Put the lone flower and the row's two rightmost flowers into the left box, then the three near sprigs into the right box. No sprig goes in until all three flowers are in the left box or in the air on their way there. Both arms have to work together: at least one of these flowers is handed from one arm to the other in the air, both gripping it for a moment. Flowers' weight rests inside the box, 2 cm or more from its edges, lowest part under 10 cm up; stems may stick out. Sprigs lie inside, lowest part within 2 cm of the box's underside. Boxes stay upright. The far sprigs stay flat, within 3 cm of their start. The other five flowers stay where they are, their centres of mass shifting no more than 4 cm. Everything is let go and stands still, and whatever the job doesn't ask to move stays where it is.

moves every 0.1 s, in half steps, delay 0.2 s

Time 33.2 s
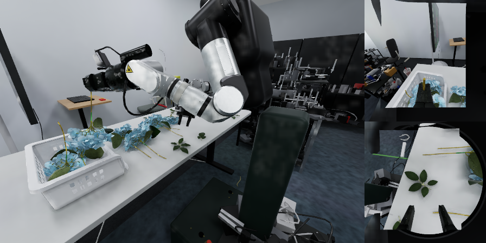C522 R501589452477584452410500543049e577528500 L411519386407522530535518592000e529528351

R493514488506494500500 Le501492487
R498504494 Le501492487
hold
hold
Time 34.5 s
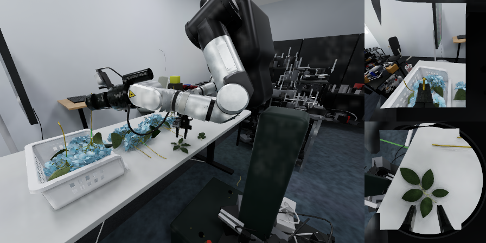C522 R498605444487588455404500528042e562525494 L411536383406522528532519593000e533526350

R501520497e482488503 L501532497
R501514497e481484512 L501524497
R499508507503498501460 L500512500498500501535
R500504506503500501460 L500506500500500500535
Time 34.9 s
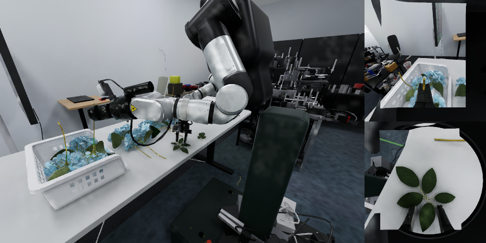C522 R498610442487588454404501528042e559524491 L411545383407522528532519593000e534526350

R501500502500500500472 L500502500500500500526
R501500502500498500478 L500502500499500498507
R501500502500500500478
R501500502500500500478
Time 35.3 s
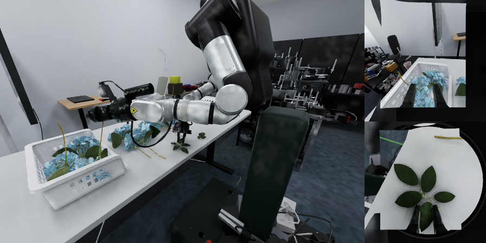C522 R497611443487588455404500528022e558523492 L411546383406522528532520593034e534526351

hold
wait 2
R501492502 L507490497
R501484502 L517484495
R502464504 L532470489
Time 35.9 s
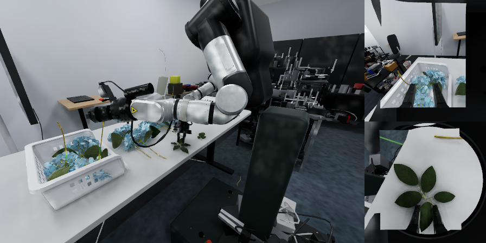C522 R498611443487588455404500527022e558523493 L411546383407523528532520592035e534526350

R501448508e498474548 L543460484501500497500
R507426523e505464569 L530448488503502486500e511462454
R516414539 L513444495502502473500e476458438
R522410547 L489428505497506467500
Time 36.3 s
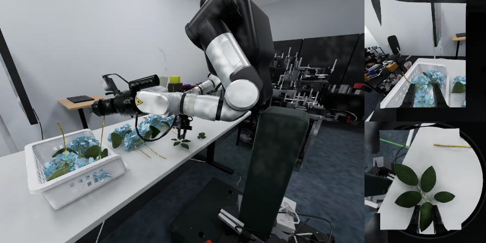C522 R498603443488588454404501528022e559520499 L417539382407525528533518593035e537522347

R520408548 L474426511498508460500
R514430538 L465422515498506460500
R507452527 L464424513497504462500
R503476512 L472442510496504474500
